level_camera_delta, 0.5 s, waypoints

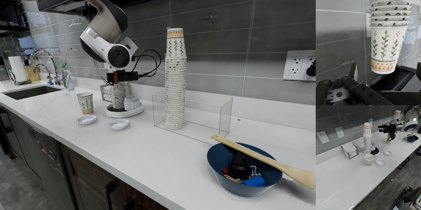R -202 52 872, -22 8 97, -98 -2 -22, 88. Camera 358, -2 34 94, 100 5 0

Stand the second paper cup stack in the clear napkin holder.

R457505606503493498500
